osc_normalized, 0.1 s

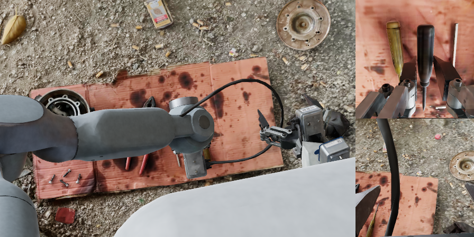R 314 -218 266, 82 11 -56, 14 -99 1, 101. L 292 -32 32, 4 -6 -100, 1 100 -6, 20. Camera 97 40 1205, 23 -4 -97, -18 -98 0

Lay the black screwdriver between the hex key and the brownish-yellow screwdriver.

[0.000, 0.000, 0.000, 0.000, 0.000, 0.000, -1.00, 0.002, 0.002, -0.020, 0.000, 0.000, 0.000, 1.00]
